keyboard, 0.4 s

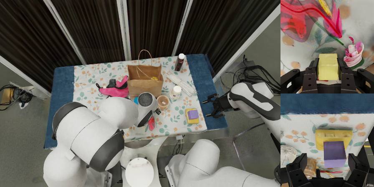R 385 938 290, -61 79 -5, 10 2 -99, 70. L 70 1014 323, 18 97 18, -70 0 71, 29. Camera 1045, -2 92 39, 100 2 0

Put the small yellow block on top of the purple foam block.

R> d56 r81 w24 e8 l5 L> r2 x14
